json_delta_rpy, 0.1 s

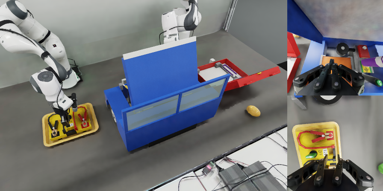R 509 -580 132, 4 0 -100, 99 -12 4, 37. L 526 126 295, 53 -4 -85, 7 -99 9, 0. Camera 1335 -459 1077, -64 29 -71, 41 91 0

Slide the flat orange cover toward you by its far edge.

{"right": {"position": {"x": -0.8, "y": -1.1, "z": -1.2}, "rotation": {"roll": -0.2, "pitch": 0.3, "yaw": 0.4}, "grip": 0.44}, "left": {"position": {"x": 2.4, "y": -1.7, "z": -0.4}, "rotation": {"roll": 0.5, "pitch": 0.1, "yaw": -0.4}}}
